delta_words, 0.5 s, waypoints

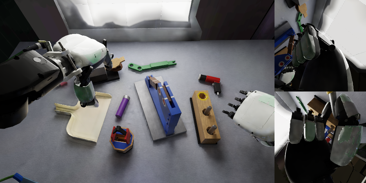R 284 444 187, -20 98 -5, 64 9 -77, 10, tips 47 89 66, 47 53 70, 23 73 8, 36 71 -7, 49 71 -22. L -117 351 272, 43 90 3, 26 -15 95, 95, tips 20 -133 77, 22 -11 83, 18 -73 13, 35 -70 1, 50 -70 -13. Camera 500, -3 82 57, 100 4 0

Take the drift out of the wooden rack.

R right 4 down 9 near 8 tipaway 3 ccw 1 tipright 7 close 10t500500500i500500500
